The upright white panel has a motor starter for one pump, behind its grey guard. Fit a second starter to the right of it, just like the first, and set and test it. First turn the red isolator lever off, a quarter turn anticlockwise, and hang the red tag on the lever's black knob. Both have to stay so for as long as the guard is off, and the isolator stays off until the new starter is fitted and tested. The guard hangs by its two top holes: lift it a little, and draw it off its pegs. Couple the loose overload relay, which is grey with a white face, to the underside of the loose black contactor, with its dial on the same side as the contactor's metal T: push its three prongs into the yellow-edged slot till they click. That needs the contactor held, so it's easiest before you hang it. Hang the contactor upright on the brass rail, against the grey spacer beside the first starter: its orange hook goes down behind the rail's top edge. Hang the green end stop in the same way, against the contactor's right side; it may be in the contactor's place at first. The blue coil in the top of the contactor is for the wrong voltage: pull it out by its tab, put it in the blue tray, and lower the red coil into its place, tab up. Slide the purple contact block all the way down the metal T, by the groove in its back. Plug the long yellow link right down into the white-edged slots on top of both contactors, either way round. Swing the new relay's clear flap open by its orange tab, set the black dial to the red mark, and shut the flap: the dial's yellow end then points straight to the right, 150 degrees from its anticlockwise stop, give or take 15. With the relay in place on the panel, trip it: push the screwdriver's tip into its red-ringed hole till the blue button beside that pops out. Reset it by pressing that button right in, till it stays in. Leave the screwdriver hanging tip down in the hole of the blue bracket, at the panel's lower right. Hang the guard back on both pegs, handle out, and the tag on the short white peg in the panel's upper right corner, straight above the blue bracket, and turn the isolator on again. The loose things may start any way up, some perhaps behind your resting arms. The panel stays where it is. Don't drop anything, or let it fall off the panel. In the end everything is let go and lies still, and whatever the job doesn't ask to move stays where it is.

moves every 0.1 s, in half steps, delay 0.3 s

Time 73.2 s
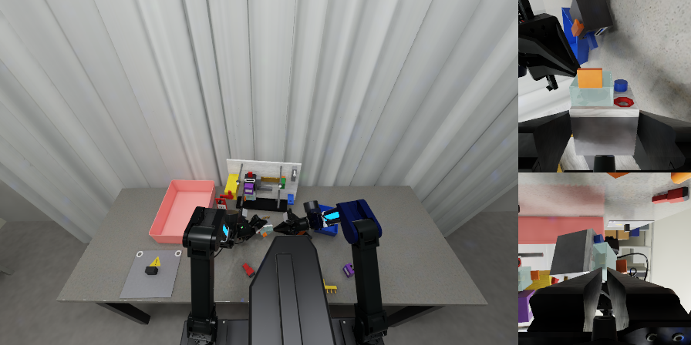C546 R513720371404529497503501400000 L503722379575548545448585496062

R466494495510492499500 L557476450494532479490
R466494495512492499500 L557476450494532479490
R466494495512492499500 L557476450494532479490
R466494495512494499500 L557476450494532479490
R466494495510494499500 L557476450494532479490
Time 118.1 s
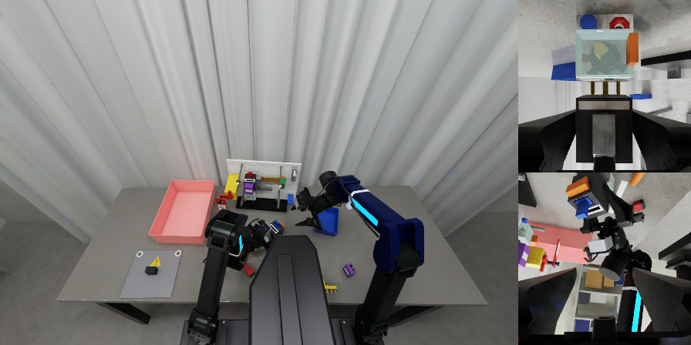C546 R532683363426567497514512402065 L516728372575535556440500580054

L498518498
L498520498
L498522496
L498524496
L496518496
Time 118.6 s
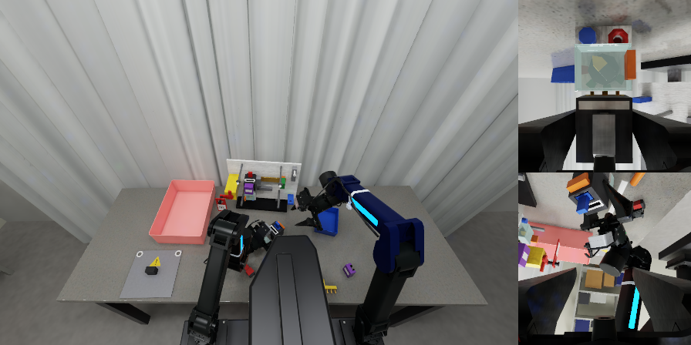C546 R532683363426567497514512402065 L516730372576534556441500581054

L496514496
L496514496
L496514496
L496514496
L496514496
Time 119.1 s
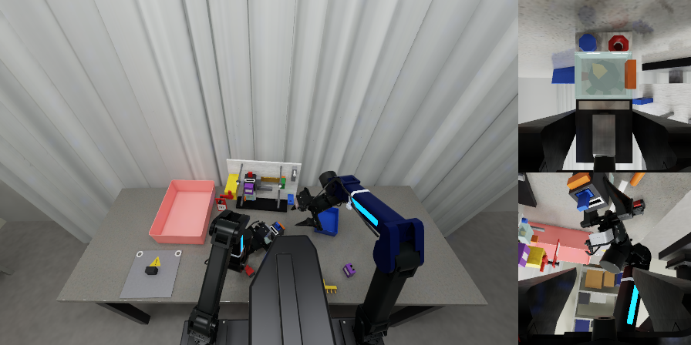C546 R532683363426567497514512402065 L517731372576533555441499581054

L496514496
L496512498
L496510498
L496510498
L496510498
L496508498
L496508498
L496508498
L496508498
L498506498
L498506500
L498506500
L498506500
L496506500
L496506500
L496506500
L498506500
L496496500
L496486500
L498478498
L500468500
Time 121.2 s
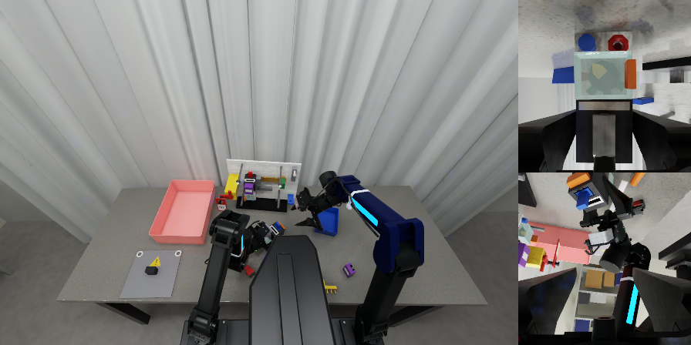C546 R532683363426567497514512402065 L517731372576534555442499581054

L504468502505500494490
L507470507507502493490
L509470509507502493490
L509470507507502493490
L509470507509502493490
